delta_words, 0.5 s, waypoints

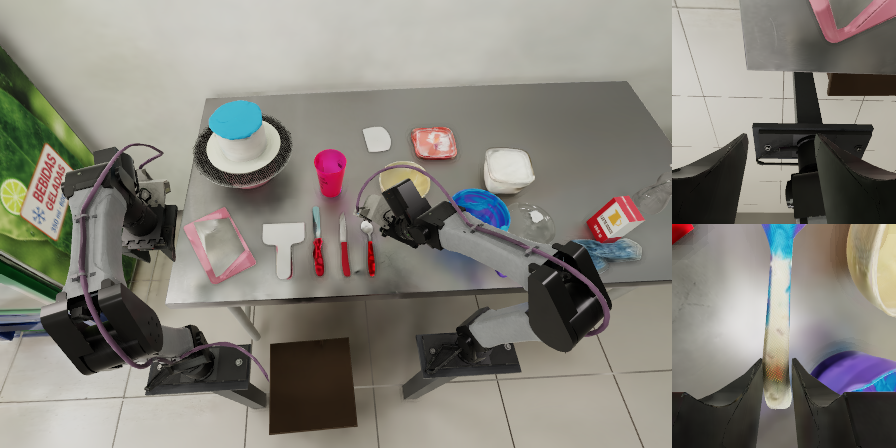R 187 801 458, -8 85 52, 42 -44 79, 20. L -380 710 349, -1 99 13, 100 0 7, 50. Camera 890, 0 86 52, 100 0 0

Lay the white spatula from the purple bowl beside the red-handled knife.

R left 14 down 37 near 36 tipnear 4 cw 21 tipleft 12 close 20 L tipaway 0 close 1
